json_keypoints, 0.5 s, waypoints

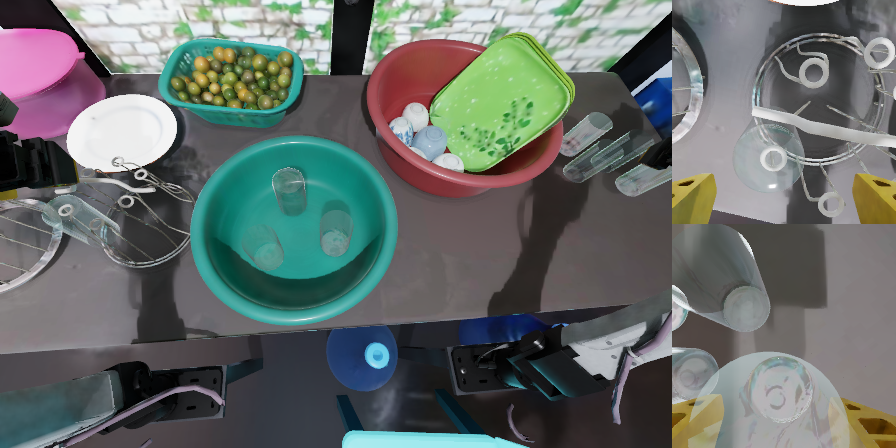R 351 -704 119, 42 -31 -85, -61 -79 -1, 53. L 298 423 219, 25 7 -97, 25 -97 -1, 69. Camera 65 29 570, 39 -7 -92, -7 -100 4
{"right": {"points": [301.0, -666.8, 221.1, 373.5, -675.5, 119.0, 328.6, -733.5, 118.4]}, "left": {"points": [268.5, 414.1, 335.3, 309.3, 379.7, 219.0, 287.5, 465.8, 219.8]}}

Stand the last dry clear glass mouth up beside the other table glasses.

{"right": {"points": [304.9, -668.8, 203.2, 374.0, -684.6, 101.8, 336.9, -731.5, 101.4]}, "left": {"points": [265.9, 423.0, 308.9, 300.6, 393.0, 189.7, 276.8, 477.3, 193.8]}}
